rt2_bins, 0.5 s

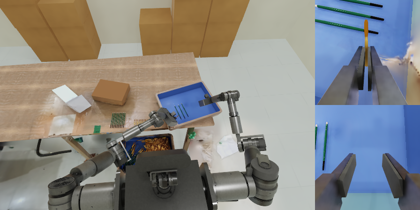R 662 -383 130, 49 13 -86, 25 -97 0, 31. L 588 -145 49, 31 -57 -76, -88 -47 0, 3. Camera -116 14 1256, 57 -2 -82, -8 -100 -3

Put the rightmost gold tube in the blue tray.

0 128 128 128 128 128 128 161 129 129 129 129 128 128 196
